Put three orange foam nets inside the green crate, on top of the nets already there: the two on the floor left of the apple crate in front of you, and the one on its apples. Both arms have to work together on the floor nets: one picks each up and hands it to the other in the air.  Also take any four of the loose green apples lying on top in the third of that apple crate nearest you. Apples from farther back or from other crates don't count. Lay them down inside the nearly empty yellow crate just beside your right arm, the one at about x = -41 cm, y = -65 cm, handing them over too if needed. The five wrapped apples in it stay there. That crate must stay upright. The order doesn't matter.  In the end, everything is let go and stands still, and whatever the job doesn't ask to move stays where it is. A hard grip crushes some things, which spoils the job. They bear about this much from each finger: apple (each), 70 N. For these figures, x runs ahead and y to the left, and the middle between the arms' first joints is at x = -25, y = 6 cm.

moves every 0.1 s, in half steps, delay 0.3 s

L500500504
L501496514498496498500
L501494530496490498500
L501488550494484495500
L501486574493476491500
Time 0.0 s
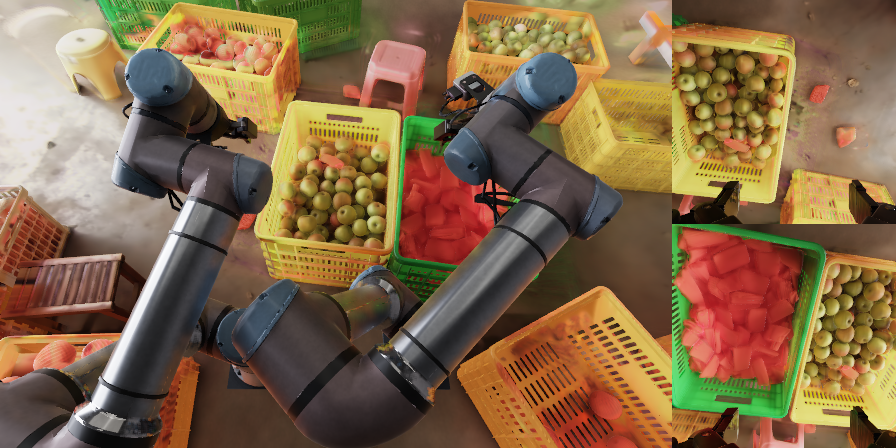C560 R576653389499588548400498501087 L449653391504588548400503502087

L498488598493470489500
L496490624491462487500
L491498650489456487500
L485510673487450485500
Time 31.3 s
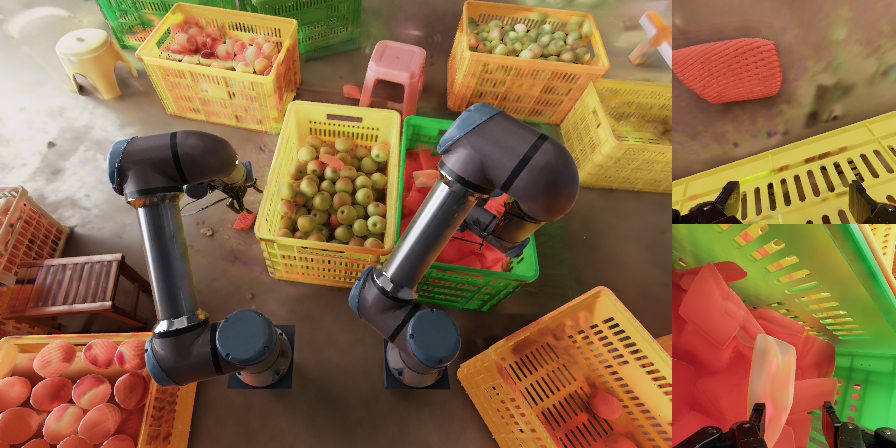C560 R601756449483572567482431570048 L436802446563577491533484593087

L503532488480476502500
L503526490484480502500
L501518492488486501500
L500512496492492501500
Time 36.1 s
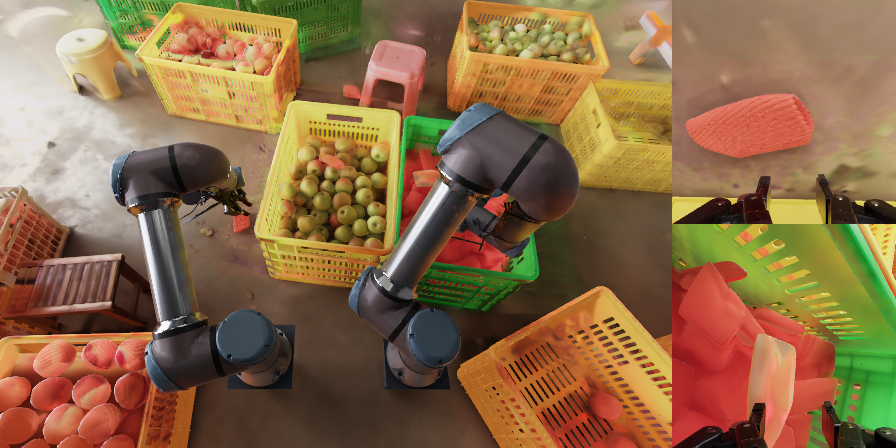C560 R601756449483572567482431570048 L424815449564577491514500599040

L498456502502500500524
L498468502502500500510
L500478502502500500507
L500486502
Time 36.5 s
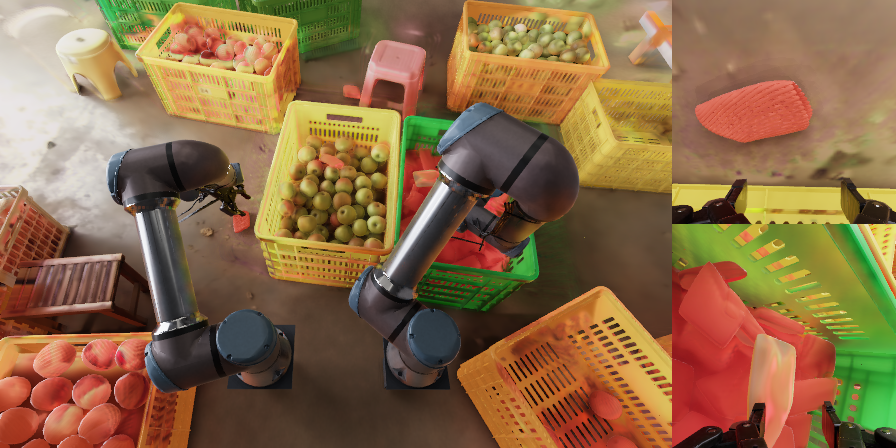C560 R601756449483572567482431570048 L424810449564577491514501599080

L500490502
L498492502
L498496502
hold
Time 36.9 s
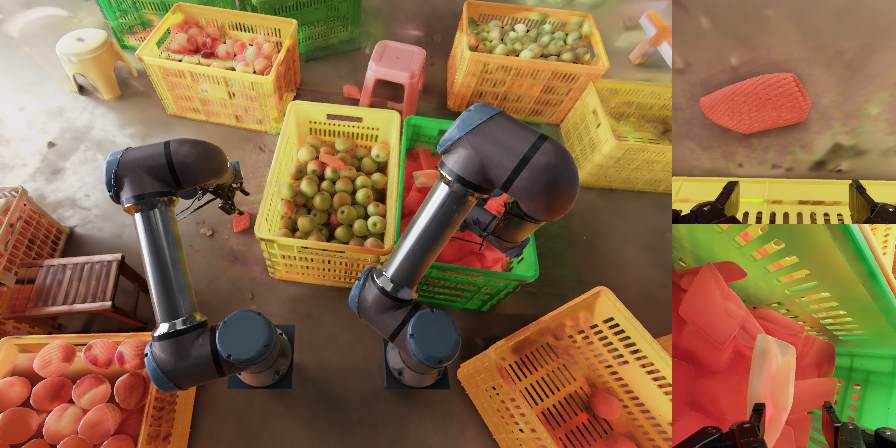C560 R601756449483572567482431570048 L424807449564577491513500599087

hold
hold
hold
L500506502500504500500
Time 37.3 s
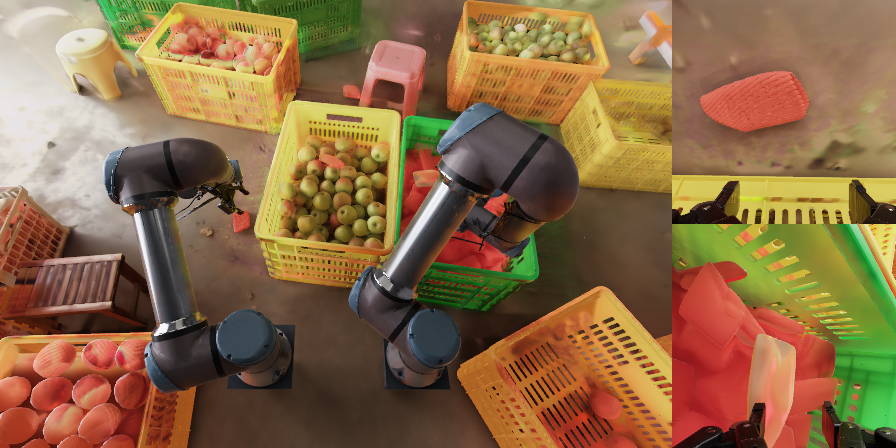C560 R601756449483572567482431570048 L424807450564577491514500599087

L496514504500512502500
L491528507499526506500
L487544511499542508500
L485554513501560510500
L479560514499574510500
L475560512499588508500
L471556507496598504500
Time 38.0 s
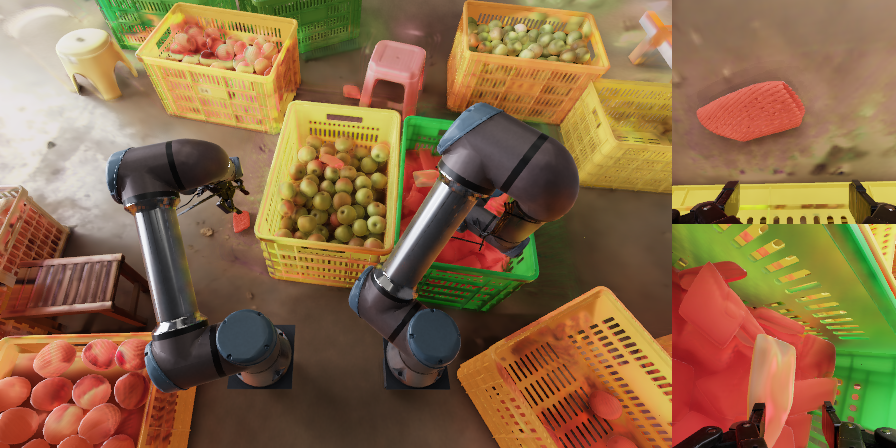C560 R601756449483572567482431570048 L422810451560578484525500597087

L468548503494606499500
L466536497491608493500
L467524493489606489500
L469514491485600487500
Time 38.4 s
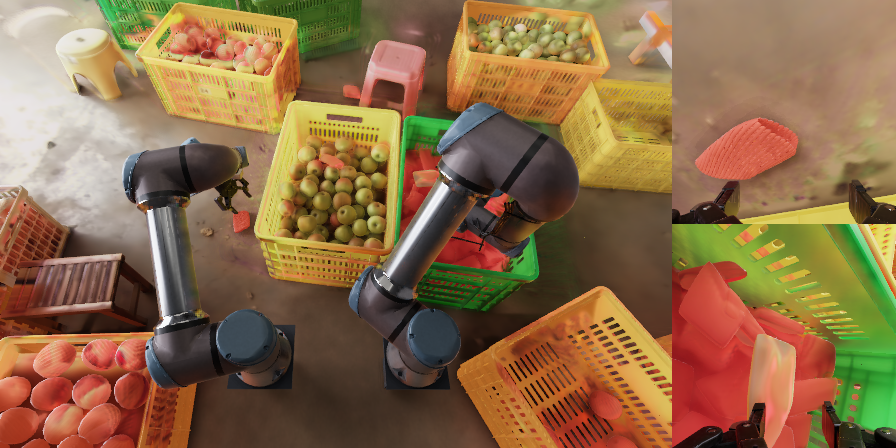C560 R601756449483572567482431570048 L419816453548580464559502581087

L471504489485588485500
L477500490485574485500
L483498490489554487500
L491500493493536491500
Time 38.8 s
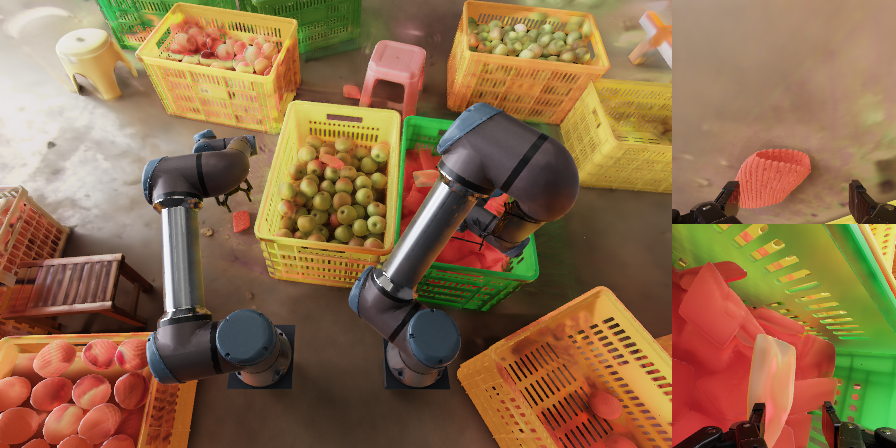C560 R601756449483572567482431570048 L414819452530576443588501548087

L496502496494520495500
L498504496496510498500
L500504496
L502504496
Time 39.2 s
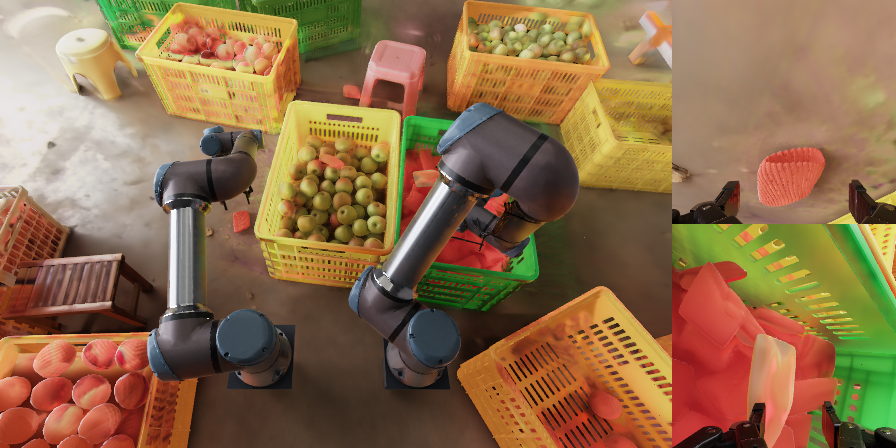C560 R601756449483572567482431570048 L412818451521573434596498529087

L502504498
L502504498
hold
hold
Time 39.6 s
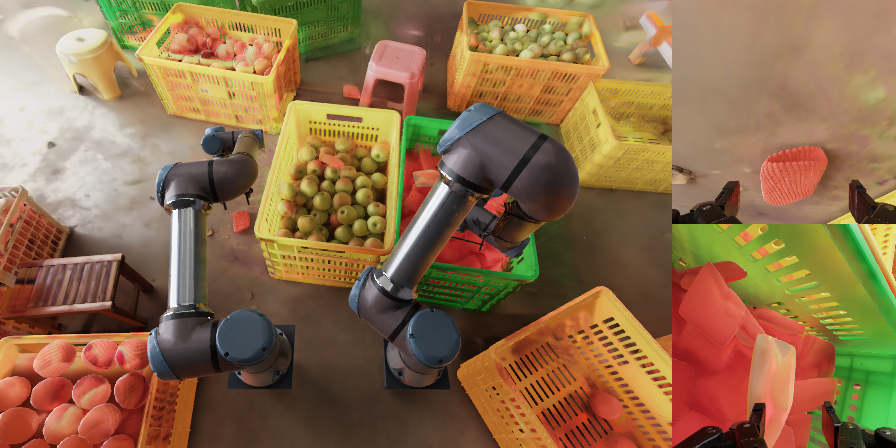C560 R601756449483572567482431570048 L412818451520572433596498527087

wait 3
L503506494
L503514486500498500500
L506520480
L506524475
L506524475
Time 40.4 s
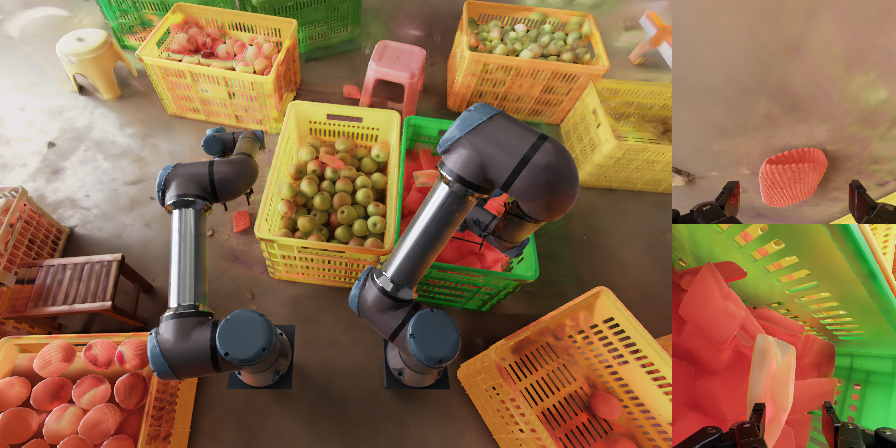C560 R601756449483572567482431570048 L412819450520572433596498527087

L506526475
L508524475
L508522479
L506516484
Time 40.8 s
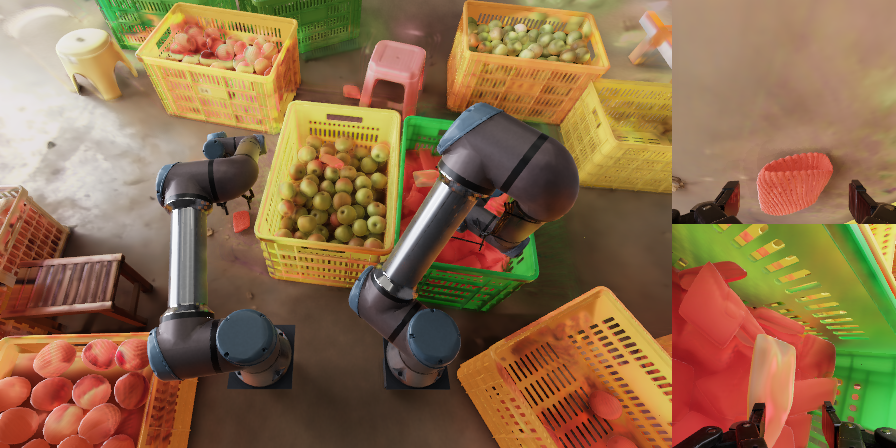C560 R601756449483572567482431570048 L413823447520571433596498527087

L505510490
L502504496
L502498500502500500460
L500496502502500500460
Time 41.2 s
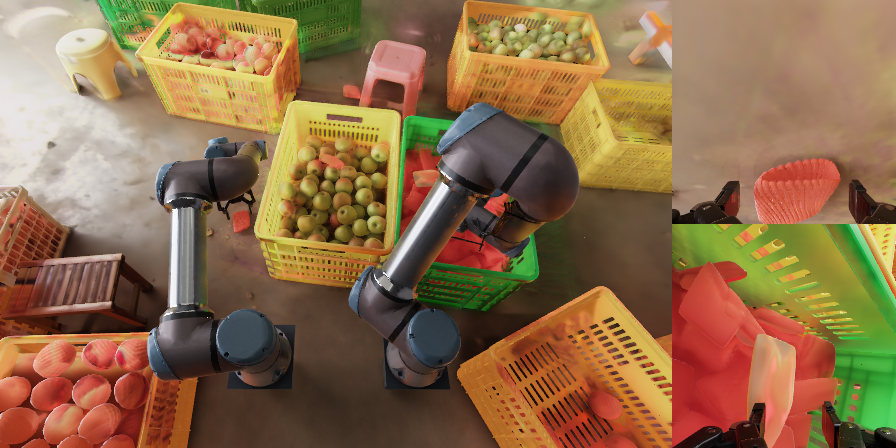C560 R601756449483572567482431570048 L414826444520571433596498527087

L500494502502500500460
L500494504
L500496502500500500469
L500498502500500500482
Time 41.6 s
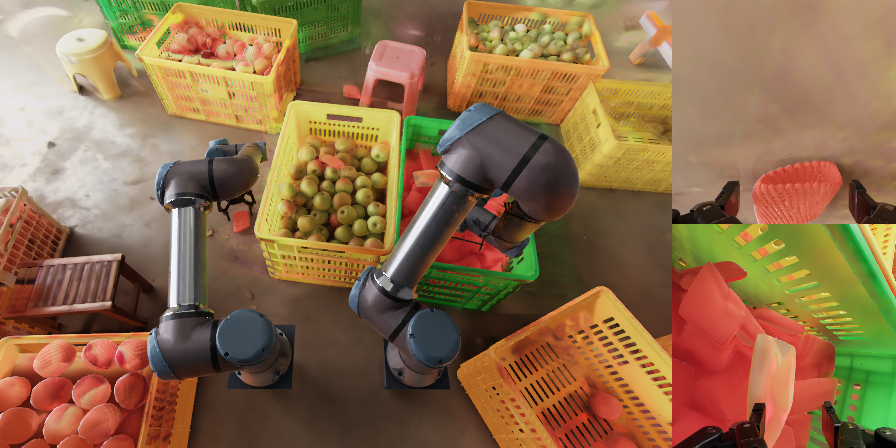C560 R601756449483572567482431570048 L414827444520572433596498528075

L500500500500500500483
L500500500500500500483
L500500500500500500483
hold
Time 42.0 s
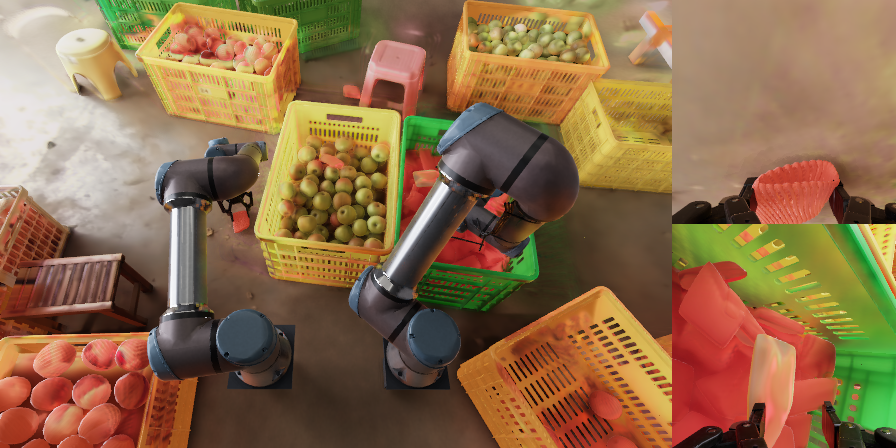C560 R601756449483572567482431570048 L414826444520572434596498527061

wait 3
L500488500
L500476500
L500464500
L500458500
L500454498
L500454498
L500466498
L500476498
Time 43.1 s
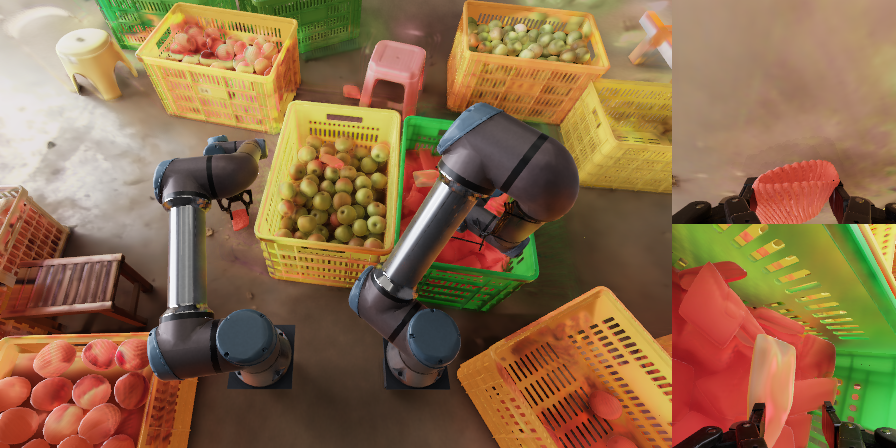C560 R601756449483572567482431570048 L414822444520572434596498527061

L500488498
L500494498
hold
hold
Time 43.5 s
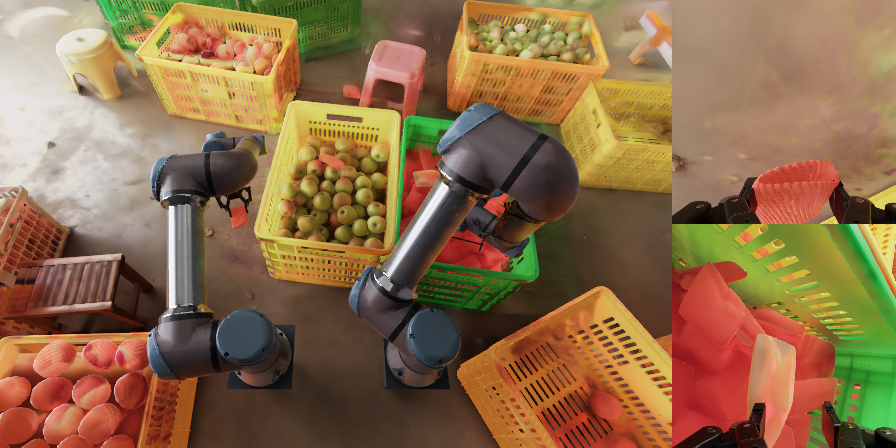C560 R601756449483572567482431570048 L414818444520572434596498527061

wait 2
L502492502
L509466513499500494490
L520428526497500490490
L530378541496500482490
L543326552496500476490
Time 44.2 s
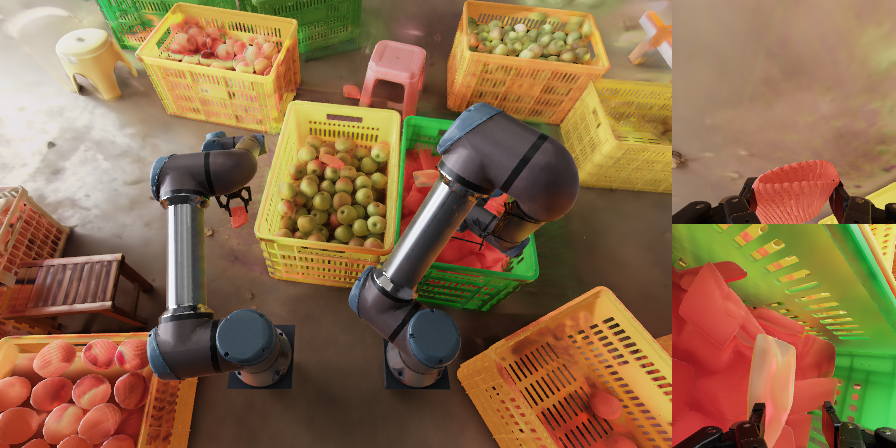C560 R601756449483572567482431570048 L414817444520572433596498528061

L555278558495498469490
L567236557495498465490
L554286543497498472490
L561260536495498469490
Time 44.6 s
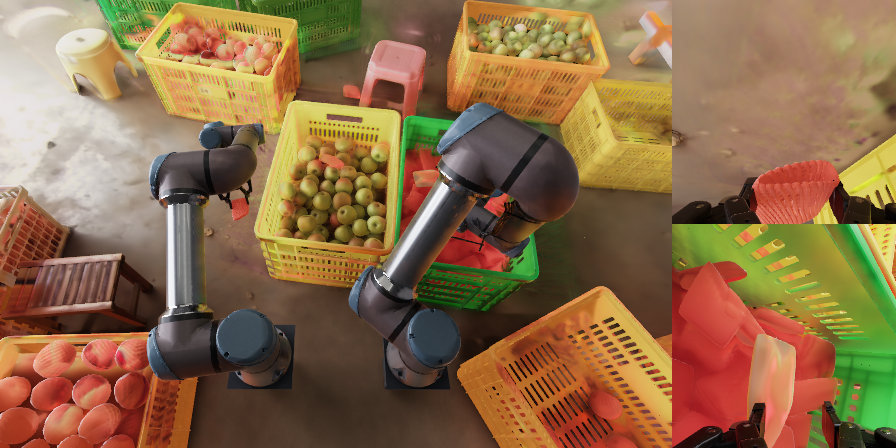C560 R601756449483572567482431570048 L418801449526568432596491528061

L566238526495498467490
L553288517497498474490
L559260510497496472490
L562246500497496470490
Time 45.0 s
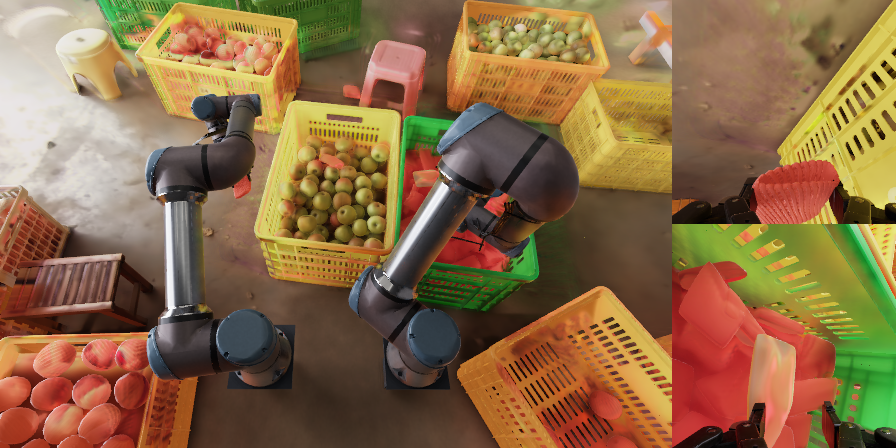C560 R601756449483572567482431570048 L426772454536563431593479529061

L551296497498496476490
L553280489498496476490
L554282481498496476490
L554282477498494476490
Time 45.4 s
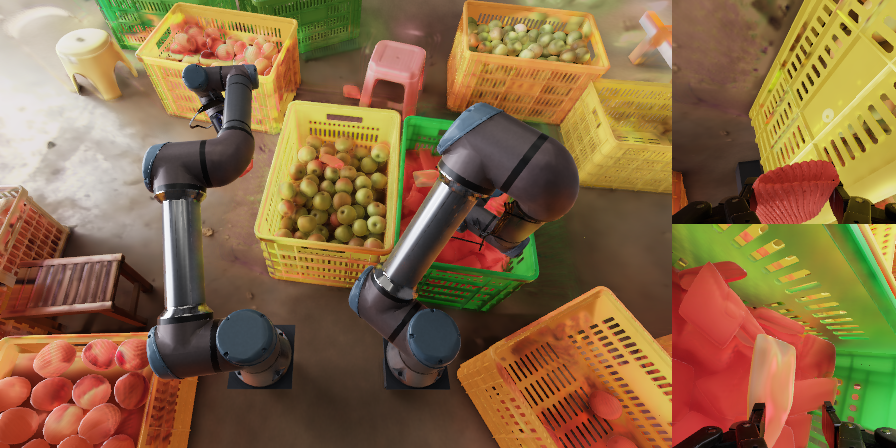C560 R601756449483572567482431570048 L433743455544557430590468531061

L549302475500494478490
L538346478500496484490
L526398484501498488490
L515442489501498494490
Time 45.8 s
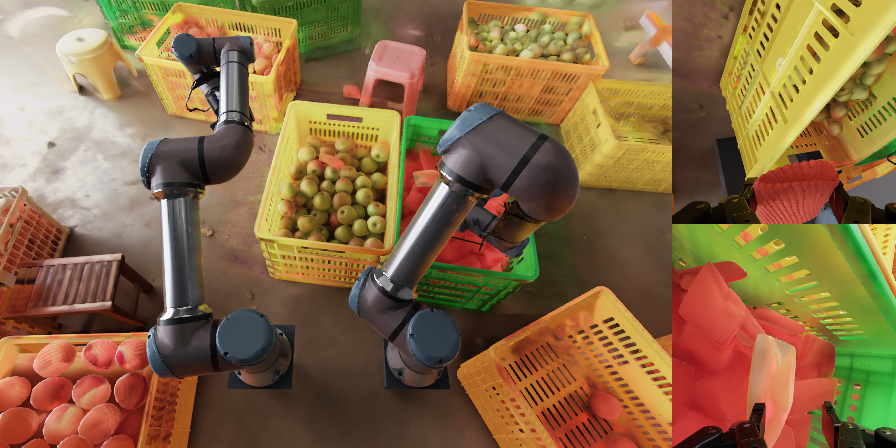C560 R601756449483572567482431570048 L439718453551551431586460533061

L509470495
L504486498
L502494500
hold
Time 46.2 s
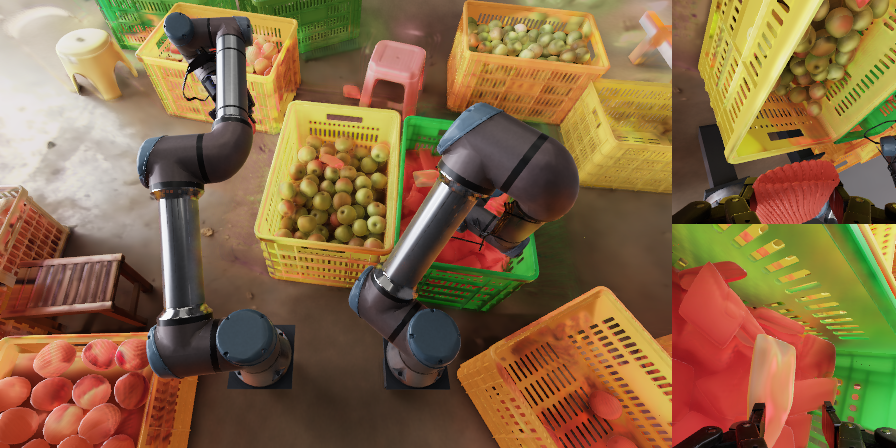C560 R601756449483572567482431570048 L442706451554549432583456534061

hold
hold
hold
hold
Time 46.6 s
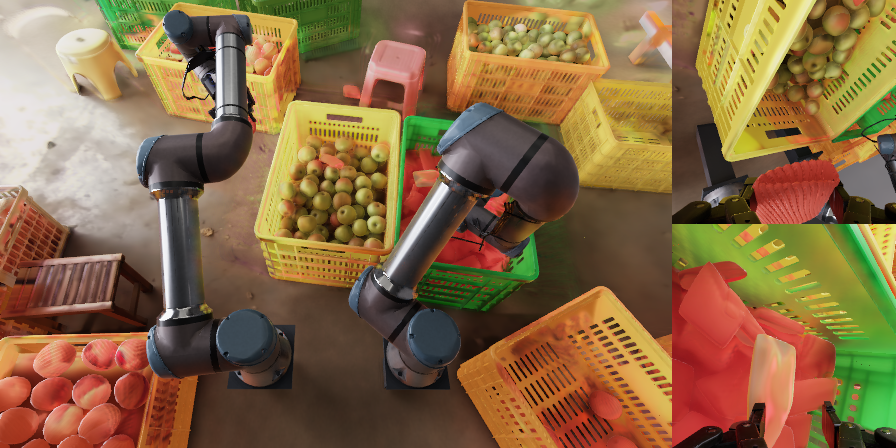C560 R601756449483572567482431570048 L443705451554549432583456534061

hold
R476480504502496500500
R415432508504486502500
R337372506506472505500
R265324495507460507500
R298350490505464507500
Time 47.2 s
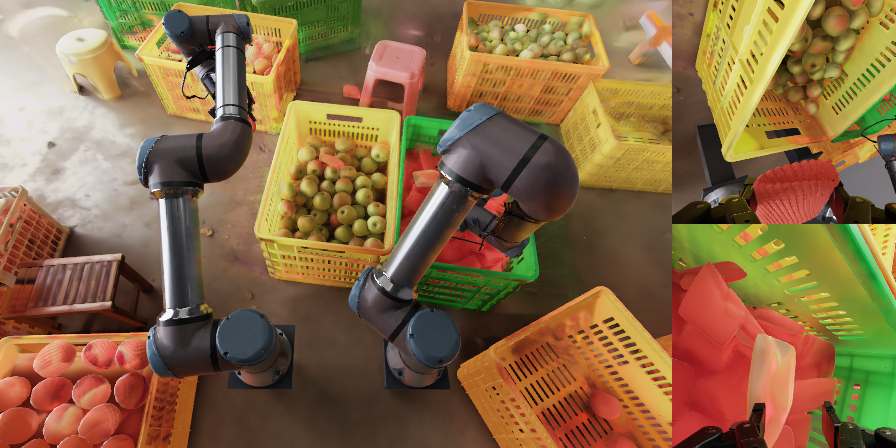C560 R600755449482572567482431570048 L442705451554549432583456534061

R285350475505462507500
R322380469503468506500
R370414473502478504500
R416446480502486502500
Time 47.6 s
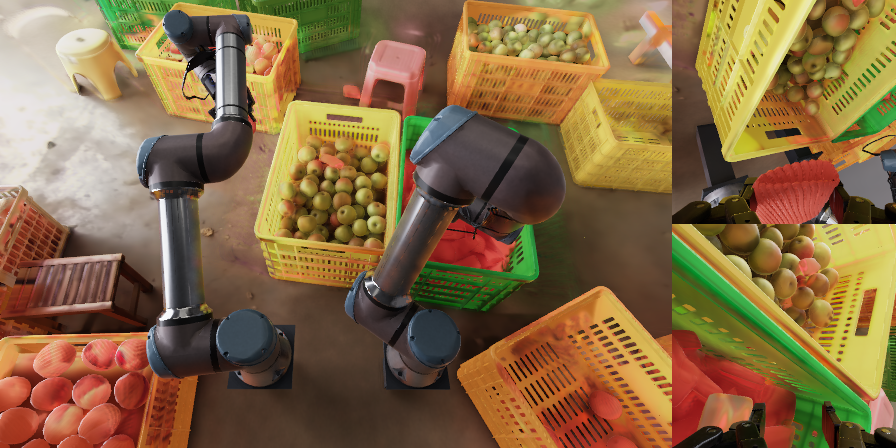C560 R575736449471570565474428565048 L442705451554549432583456534061

R453470487502492502500
R476486494
R488494497
R494498499
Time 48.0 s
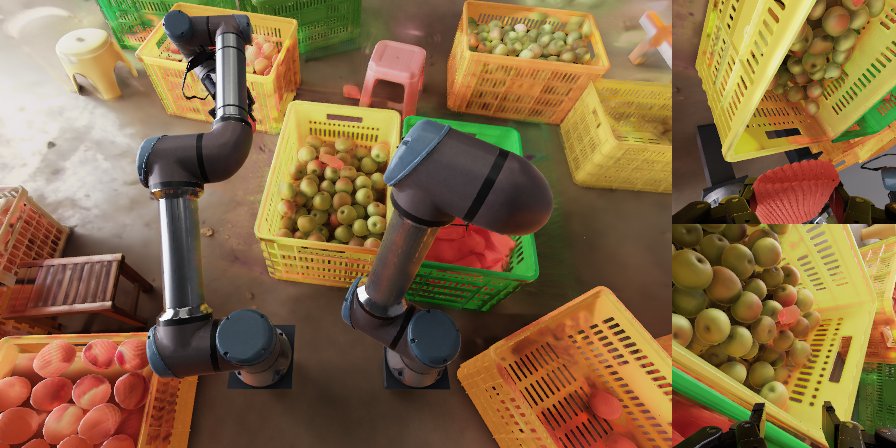C560 R561726446464569563469427561048 L442705451554549432583456534061

hold
hold
hold
R481496508500494500500
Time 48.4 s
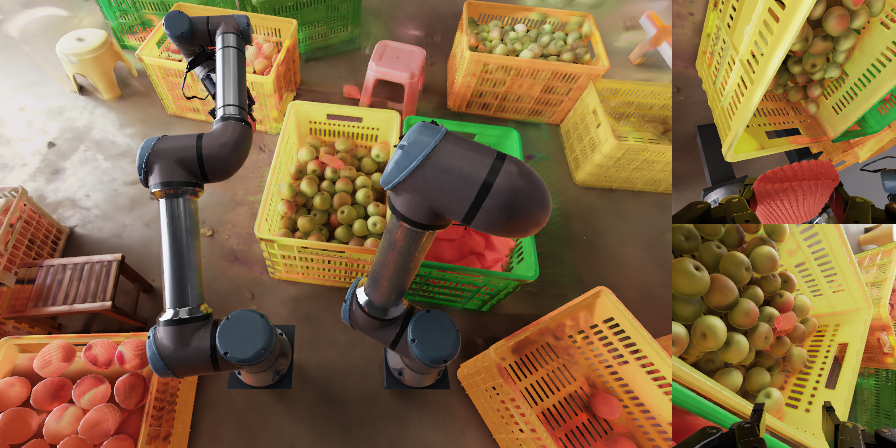C560 R559725446463568563469427561048 L442705451554549432583456534061

R425482529504476502500
R338462555507450507500
R238436571513424511500
R267444560511432511500
R198424551513416515500
